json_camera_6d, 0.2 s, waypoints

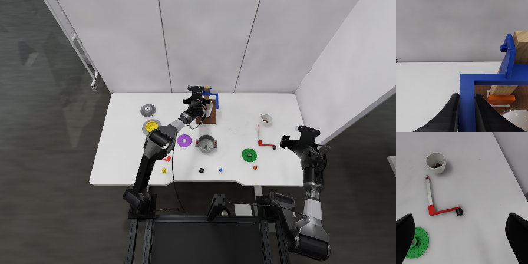R 419 40 876, 16 -26 95, 96 28 -8, 89. L -8 -192 1138, -1 -40 92, 100 2 1, 14. Camera 1043, 1 -47 -88
{"right": {"position": [0.419, 0.040, 0.876], "rotation": [0.242, -0.925, -0.294, 0.957, 0.277, -0.083], "gripper": 0.089}, "left": {"position": [-0.008, -0.192, 1.138], "rotation": [0.023, -0.915, -0.402, 1.000, 0.018, 0.015], "gripper": 0.014}}

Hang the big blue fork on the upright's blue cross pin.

{"right": {"position": [0.419, 0.039, 0.876], "rotation": [0.242, -0.925, -0.295, 0.957, 0.277, -0.083], "gripper": 0.090}, "left": {"position": [-0.008, -0.192, 1.138], "rotation": [0.021, -0.915, -0.403, 1.000, 0.017, 0.014], "gripper": 0.000}}
